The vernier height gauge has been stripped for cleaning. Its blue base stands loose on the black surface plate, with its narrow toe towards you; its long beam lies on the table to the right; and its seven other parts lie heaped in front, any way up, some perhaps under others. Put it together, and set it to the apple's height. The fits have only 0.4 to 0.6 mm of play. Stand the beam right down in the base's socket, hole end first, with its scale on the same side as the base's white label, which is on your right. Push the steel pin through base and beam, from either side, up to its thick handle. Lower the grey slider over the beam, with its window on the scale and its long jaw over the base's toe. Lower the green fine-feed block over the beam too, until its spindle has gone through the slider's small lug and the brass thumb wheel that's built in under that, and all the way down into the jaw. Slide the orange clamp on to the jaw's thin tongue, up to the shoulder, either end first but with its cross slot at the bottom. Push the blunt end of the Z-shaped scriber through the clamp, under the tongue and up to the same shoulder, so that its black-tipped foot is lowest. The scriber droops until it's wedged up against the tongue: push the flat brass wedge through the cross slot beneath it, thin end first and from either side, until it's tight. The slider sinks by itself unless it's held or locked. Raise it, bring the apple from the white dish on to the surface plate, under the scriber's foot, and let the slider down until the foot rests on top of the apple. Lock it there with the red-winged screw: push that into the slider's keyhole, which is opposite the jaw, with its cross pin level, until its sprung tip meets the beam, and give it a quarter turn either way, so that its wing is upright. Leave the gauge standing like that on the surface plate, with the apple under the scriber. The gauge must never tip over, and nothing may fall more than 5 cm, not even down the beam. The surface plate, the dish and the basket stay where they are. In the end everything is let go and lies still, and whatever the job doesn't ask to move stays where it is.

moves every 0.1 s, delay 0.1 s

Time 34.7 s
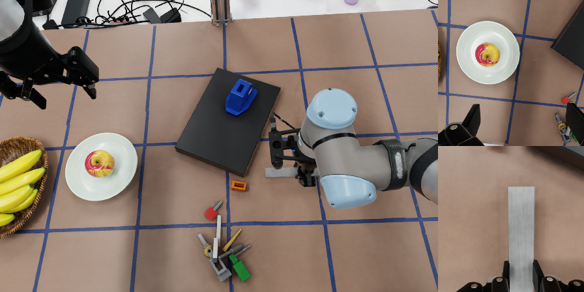C565 R542693321500600500497500600026 L426615327504600499598496518089

R500516499
R500512499
R500509499
R500507499
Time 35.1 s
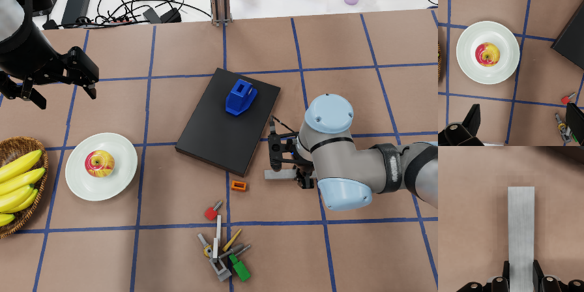C565 R542697321500600500497500600026 L426615327504600499598496518089

R500507499
R500506499
R500506499
R500505499
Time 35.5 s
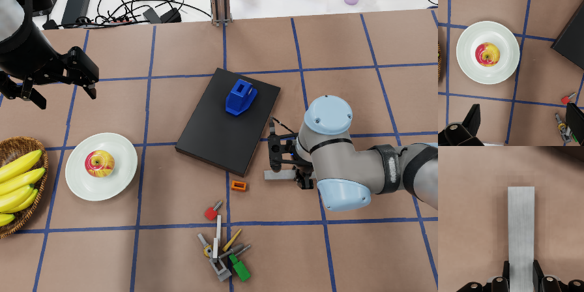C565 R542698321500600500497500600026 L426615327504600499598496518089

R500503499500500500514
R500503499500500500513
R500502499500500500513
R500502499500500500513
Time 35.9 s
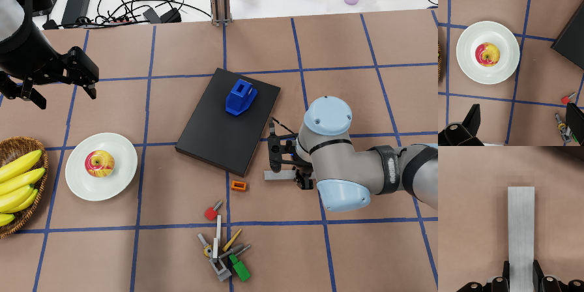C565 R542699321500600500497500600027 L426615327504600499598496518089

R500495499500500500511
R500489499
R500482499
R500477500
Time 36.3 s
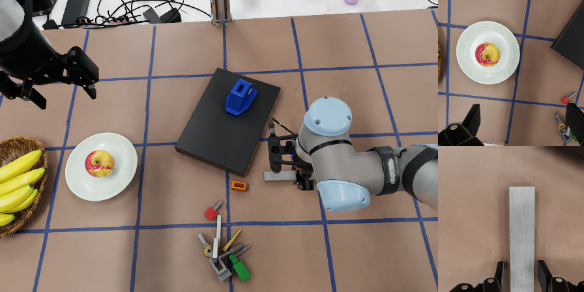C565 R542699320500600500497500600040 L426615327504600499598496518089

R500474501
R500473501
R500473501
R500479502
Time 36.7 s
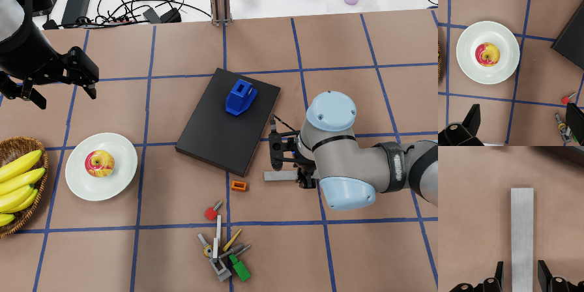C565 R542693320500600500497500600040 L426615327504600499598496518089

R500485502
R500490502
R500494502
R500495501
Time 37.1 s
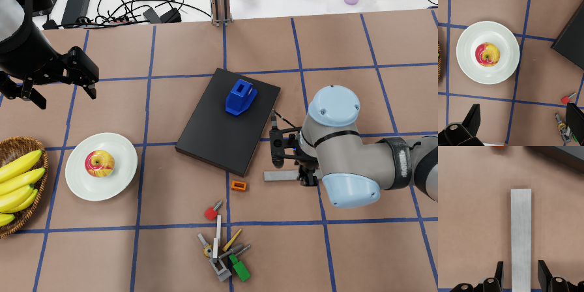C565 R542690320500600500497500600040 L426615327504600499598496518089

R500497501
R500498501
hold
hold
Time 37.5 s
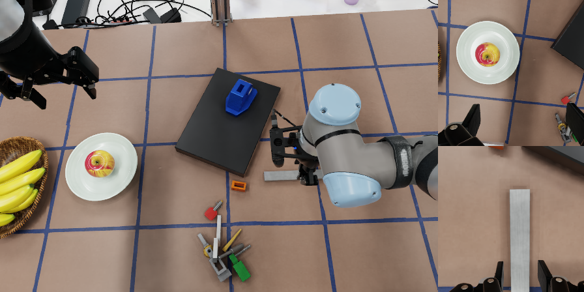C565 R542689321500600500497500600040 L426615327504600499598496518089

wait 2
R513488510
R542457531501501500500
R572426546502502499500
R566431541
R566432535
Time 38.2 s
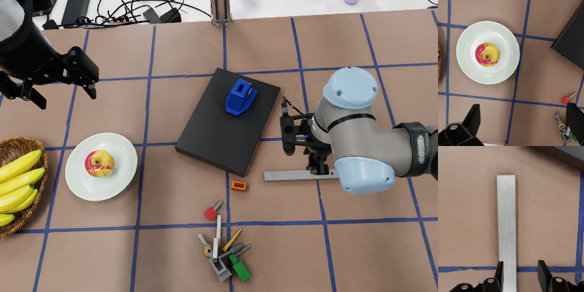C565 R552678328500600501498499600040 L426615327504600499598496518089

R546453522
R530469513
R517483507
R508491503
